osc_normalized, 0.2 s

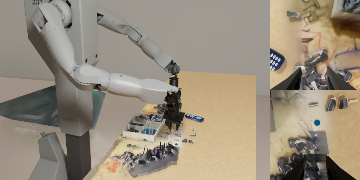R 700 -155 124, -1 24 -97, 100 4 0, 31. L 583 240 109, 7 -32 -95, -98 -22 0, 38. Base. Camera 1065 -1590 874, -35 87 -34, 93 38 0

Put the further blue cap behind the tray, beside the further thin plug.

done
